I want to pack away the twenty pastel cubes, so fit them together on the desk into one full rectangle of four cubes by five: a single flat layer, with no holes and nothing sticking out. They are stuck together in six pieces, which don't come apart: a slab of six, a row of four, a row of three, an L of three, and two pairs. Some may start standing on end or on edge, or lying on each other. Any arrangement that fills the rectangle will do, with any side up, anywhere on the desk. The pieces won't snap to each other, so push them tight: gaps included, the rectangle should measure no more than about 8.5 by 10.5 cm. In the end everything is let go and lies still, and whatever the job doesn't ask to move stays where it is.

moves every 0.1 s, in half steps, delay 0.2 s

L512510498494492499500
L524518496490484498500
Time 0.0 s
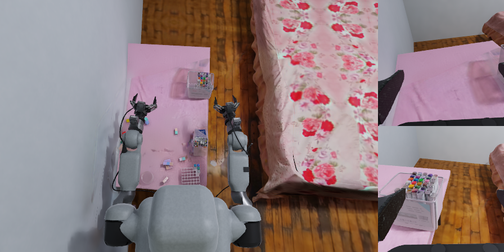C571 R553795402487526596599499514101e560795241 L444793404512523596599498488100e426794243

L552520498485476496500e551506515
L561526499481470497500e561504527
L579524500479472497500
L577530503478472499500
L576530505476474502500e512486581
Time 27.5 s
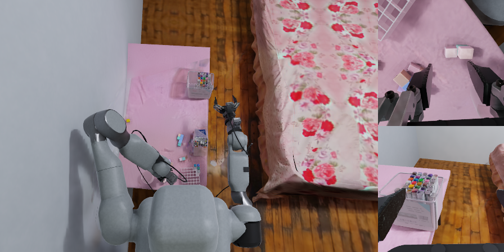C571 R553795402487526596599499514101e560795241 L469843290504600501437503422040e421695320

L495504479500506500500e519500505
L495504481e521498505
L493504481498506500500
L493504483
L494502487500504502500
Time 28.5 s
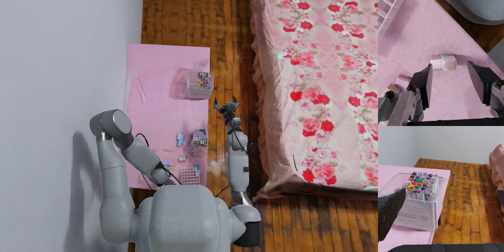C571 R553795402487526596599499514101e560795241 L467845283504600501432503427040e426697322

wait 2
L496514503500504500500
L495526505500506498500
L493530505498506500500
L493524505
L497518505
L498516502
L500516500e488522500
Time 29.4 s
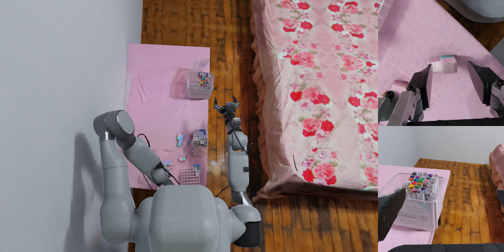C571 R553795402487526596599499514101e560795241 L466850284504600500429503430040e427700322

L500518500e484524498
L500518500
L502512502
L502504502
hold
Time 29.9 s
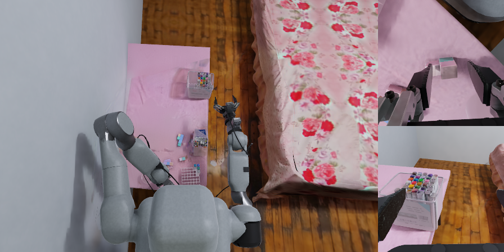C571 R553795402487526596599499514101e560795241 L466854284504600500429503430040e426704322

hold
hold
L502502502500500500470
L500502502500500500470
L500500500500500500479
L500500500500500500492
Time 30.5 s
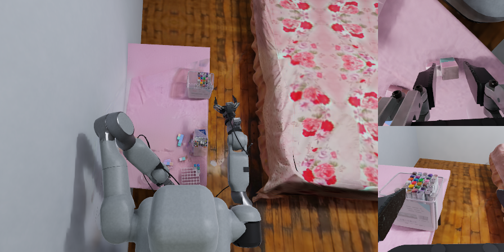C571 R553795402487526596599499514101e560795241 L466854284504600500429503430025e426704322

L500500500500500500492
L500500500500500500492
L500484500
L500468500
L504452516497496496490
L507444531493492493490
L509454559495490493490
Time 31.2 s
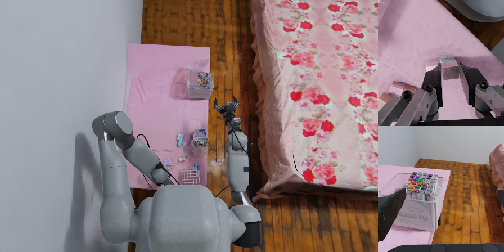C571 R553795402487526596599499514101e560795241 L466850284504600499429502430019e425700322

L511466571497492494490
L511474575499492494490
L511480577499492494490e470482486
L512486579497492496490e470494490
L514488581499494496490
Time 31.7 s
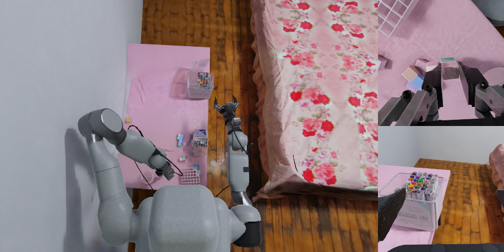C571 R553795402487526596599499514101e560795241 L469840297510599494434502425019e419688319

L516490581499494494490
L513492577497492494490
L511494571499492496490
L508496551500494498490
L506498538497494496490e484514498
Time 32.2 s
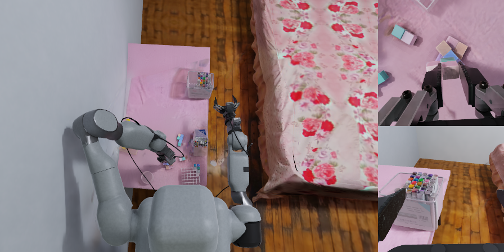C571 R553795402487526596599499514101e560795241 L472838314514599491438502422019e415688317

L507498533497494494490e481516497
L505500534497494494490
L504500526497496496490
L503500522
L505500518498496498490
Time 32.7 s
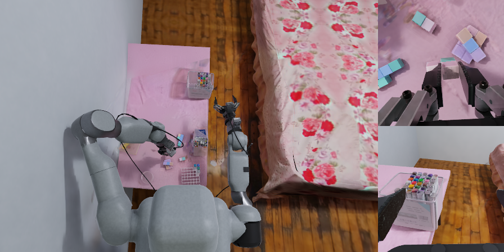C571 R553795402487526596599499514101e560795241 L474837323518598489441502419019e413690317

L504500516
L503500518499496496490
L504498516e490510498
L502500512
L503500506
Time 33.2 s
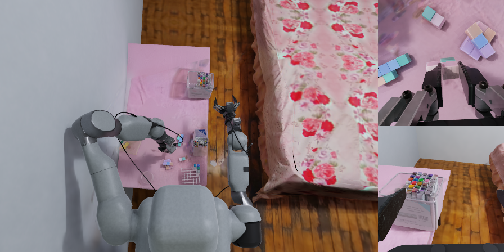C571 R553795402487526596599499514101e560795241 L474837327520597489443502418019e413691317

hold
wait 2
L500504500496496499490e500506500
L502516502489488492490e501516504
L505528509481478483490e501530506
L502536524481472479490e503540508
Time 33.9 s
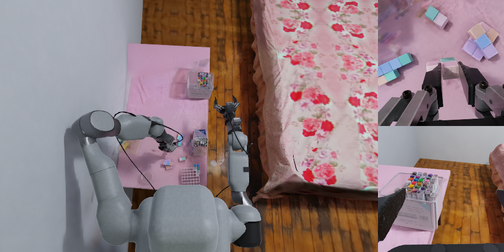C571 R553795402487526596599499514101e560795241 L476837328523596487445501416019e412693317

L500536542482468474490e505546507
L501530559488466471490e505550507
L494526568494470475490e503546504
L493518562499478480490e505538503
L492512544500486488490e504526501
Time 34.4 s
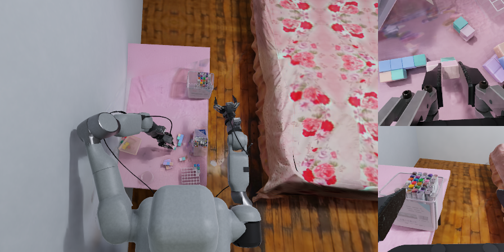C571 R553795402487526596599499514101e560795241 L479843336550585482469498405019e412702319

L495506519499494496490e502510502
L497502505
hold
hold
hold
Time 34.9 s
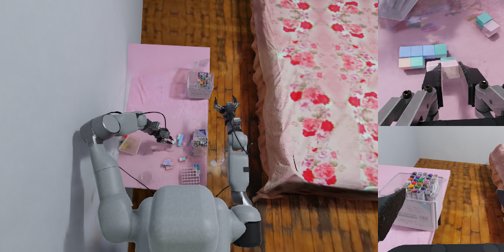C571 R553795402487526596599499514101e560795241 L478844344558580486477499403019e413708319

L509510505500500500508
L515520508
L513532504
L504540501
L500526500
L494512503e483520492
L487506508e476516491
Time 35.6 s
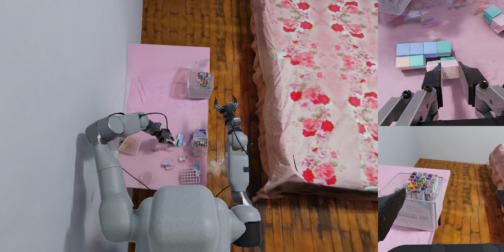C571 R553795402487526596599499514101e560795241 L480851344558580485477499403019e415713320

L483510509
L483512507
L481516507
L479518505
L482516503
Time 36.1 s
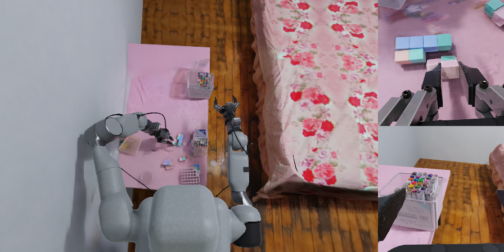C571 R553795402487526596599499514101e560795241 L478852346559580485476500403019e413717319

L484516500e485516492
L484516498e485518492
L484516498
L488512498
L492508497
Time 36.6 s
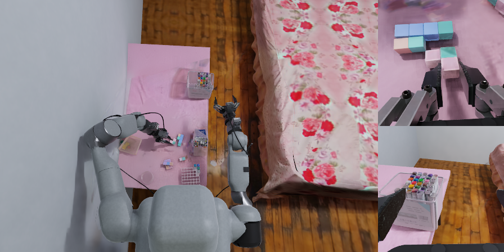C571 R553795402487526596599499514101e560795241 L475855347558580486477500403019e411720318

L493506497
L493506497
L495504497
L495504497
L495504497
L497502496
L497502496
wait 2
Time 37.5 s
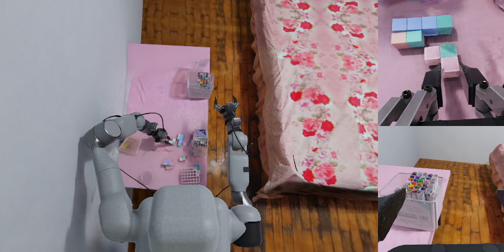C571 R553795402487526596599499514101e560795241 L474856347558580486477500403019e411721317

hold
L510504497
L518508497
L522508497
L518504497
L517498504
L521496505
L527496504
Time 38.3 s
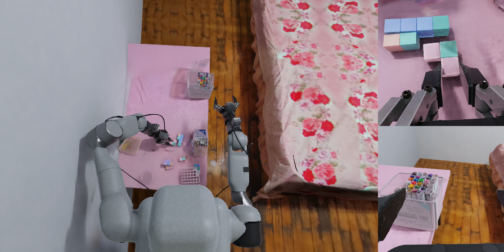C571 R553795402487526596599499514101e560795241 L476858345557581485477499403019e412722318

L527496502e498508498
L523496503e495508497
L515496504
L508496503
L507496505
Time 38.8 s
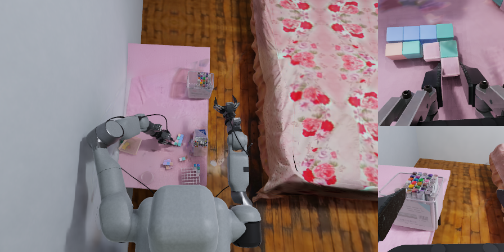C571 R553795402487526596599499514101e560795241 L479859345557581486477499403019e412723317

L507496505
L507496505
L507496505
L505496505
L505496503
L503496504
L502498502
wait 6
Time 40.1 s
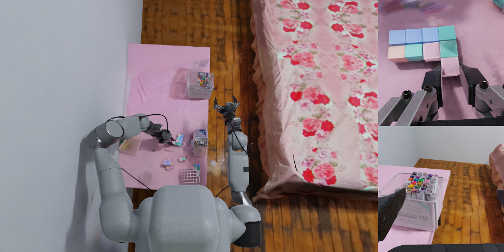C571 R553795402487526596599499514101e560795241 L480858346558580486477499403019e413723317

L500500500500502500514
L500500500500502500508
L498500502500500502505
hold
hold
hold
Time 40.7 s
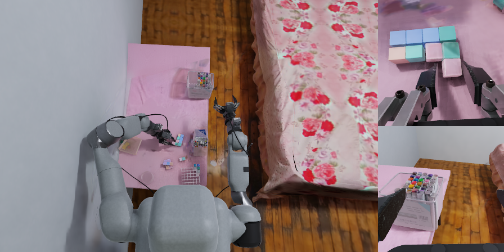C571 R553795402487526596599499514101e560795241 L480858346557581486477499403028e413723318

L498476498
L498452498
L498452498505498509512
L497464492507494519512
L501464465506494527509
L499462452507492531500
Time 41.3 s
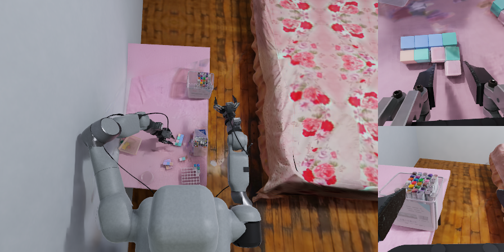C571 R553795402487526596599499514101e560795241 L479851346553584489479501402034e411714318

L502466429504494530500
L498474419504494528500
L498482432503496520500
L500488431501498518500
L494494432503496520500
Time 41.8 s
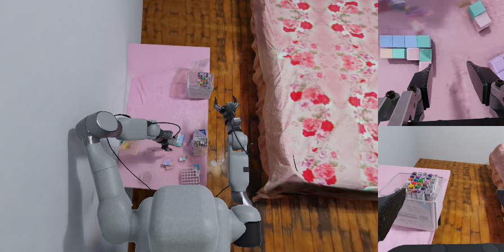C571 R553795402487526596599499514101e560795241 L479845334530595498486502401039e413697318

L500494429501496518500e506494501
L502494443500498514500e502500502
L506498457501498510500
L501504464499496510500
L501504465499498510500
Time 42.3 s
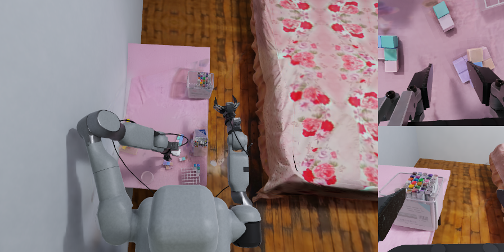C571 R553795402487526596599499514101e560795241 L478844321515599502490503401039e416694319

L500504476501498508500
L501504478499498506500e529496508
L499504480499498506500e533494507
L498502486501500508500
L496502484501500508500
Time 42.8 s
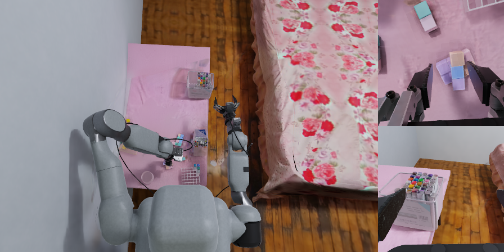C571 R553795402487526596599499514101e560795241 L478845314507600502493503400039e421694320

L500502484501500506500
L500502488
L501500494
hold
hold
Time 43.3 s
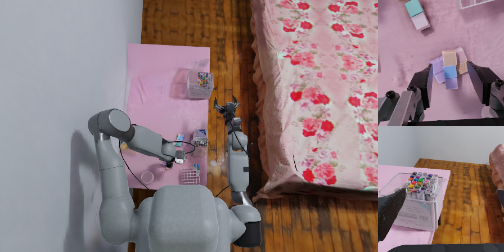C571 R553795402487526596599499514101e560795241 L477846312503600503493503400039e425695321

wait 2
L500516498
L500526498500498500500
L498530498
L496518503
L498514502
L499516504e515506504
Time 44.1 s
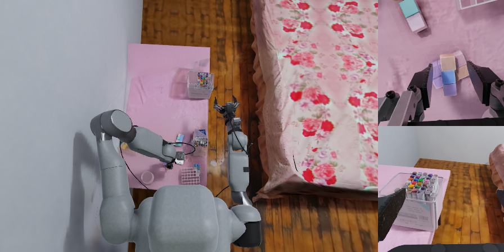C571 R553795402487526596599499514101e560795241 L477850311503600503494503400039e425698322

L498518502e515508504
L496516503
L496516503
L498516502
L498510502
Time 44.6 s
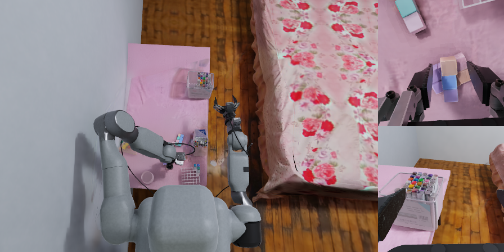C571 R553795402487526596599499514101e560795241 L478853311503600503494503400039e427700322

L498504502
L499502504
L499502504
L498502502
hold
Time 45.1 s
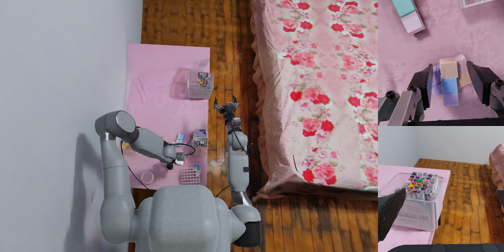C571 R553795402487526596599499514101e560795241 L478854311503600503494503400039e428702323

hold
hold
L500500500500498500471
L500500500500498500471
L500500500500500500479
L500500502500500500492
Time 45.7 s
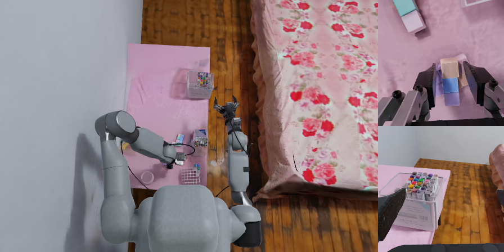C571 R553795402487526596599499514101e560795241 L477855311502600503494503400025e428702323

L500500502500500500492
L500500500500500500492
L500484500
L500468500
L501470504500488500490
L503482506500476498490
L505490518500468498490
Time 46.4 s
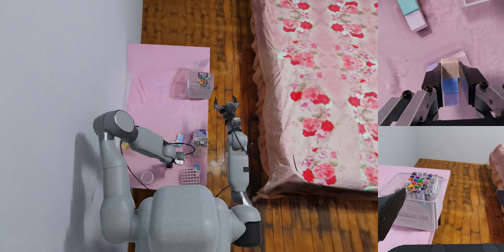C571 R553795402487526596599499514101e560795241 L477851312502600503496503400019e427700322

L504490526500464500490e494494499
L507492546500462500490e504490499
L506492558502462500490
L507492572502462500490
L507494574502462500490e508496501
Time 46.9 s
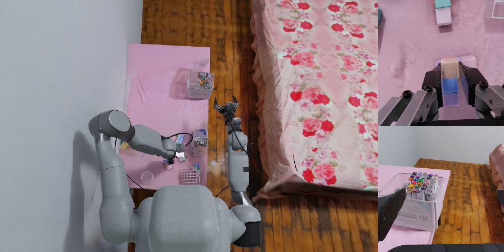C571 R553795402487526596599499514101e560795241 L478849319501600503527502404019e424699322

L508496580502462500490e519494503
L506498582502464500490
L502498556502478500490
L506500554502478500490
L507502562500468500490e521508505
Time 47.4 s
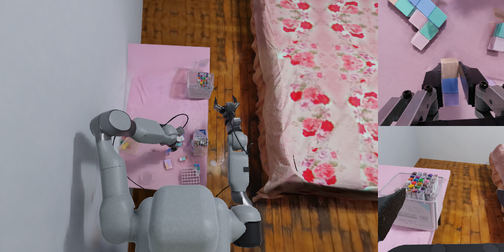C571 R553795402487526596599499514101e560795241 L480848337501600504556503417019e425699322

L506500556502476500490e525502504
L503502558502476502490
L501504563500468502490
L504502552502478500490
L506504542502480500490
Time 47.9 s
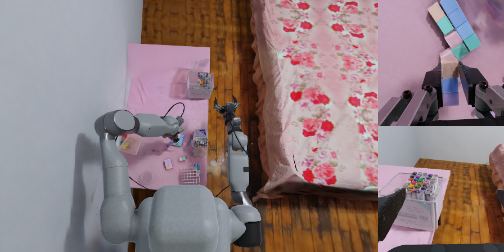C571 R553795402487526596599499514101e560795241 L481848350499600503575503434019e428701323

L506506538500476500490
L506506542502476500490
L503506536502478500490
L504506526500480500490
L505506519500482500490
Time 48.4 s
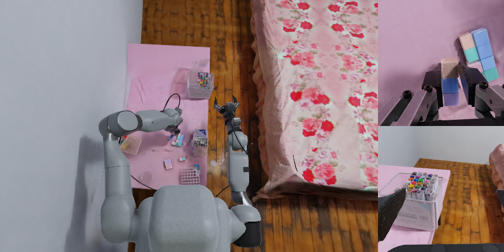C571 R553795402487526596599499514101e560795241 L481849362498600504587503451019e430706323

L505504518500486500490
L504504514500488498490
L504506512500482498490
L504508512500476500490
L502510512500476500490e479536495
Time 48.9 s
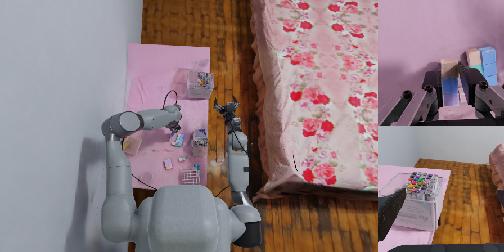C571 R553795402487526596599499514101e560795241 L481851366498600503593503465019e431709323

L503506508502486500490e479530495
L506504499
L506500499
L504500497
L504500497
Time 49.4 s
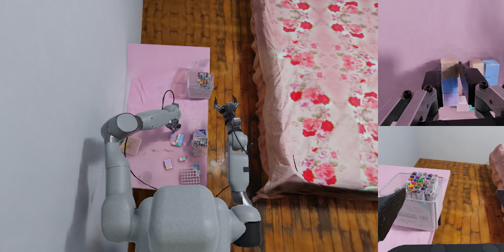C571 R553795402487526596599499514101e560795241 L481852369498600504597503477019e428714323

L504500497
hold
L504508485500496500490
L505516477500490500490
L504518475498492500490e477532493
L500516488e475540492
L505516493
L502516500
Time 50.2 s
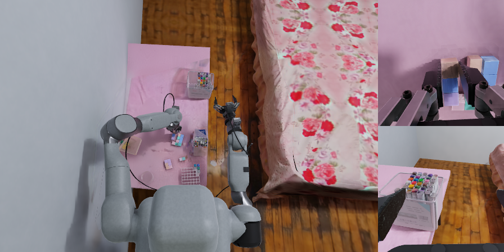C571 R553795402487526596599499514101e560795241 L482855365497600504598504482019e427717322

L496516503
L498514502e489526494
L497510496e485526492
L499506492
L499502496
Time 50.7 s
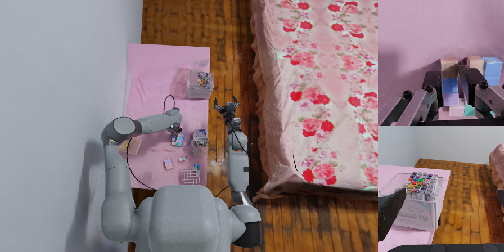C571 R553795402487526596599499514101e560795241 L482858365497600503598504482019e425723321

hold
hold
hold
hold
L498500500500500500514
hold
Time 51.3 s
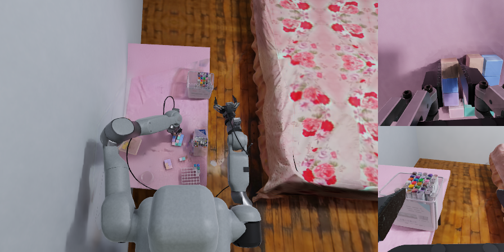C571 R553795402487526596599499514101e560795241 L482859364497600503598503482019e424724321

hold
L500500500500500500494
L500500500500500500491
L500500500500500500493
hold
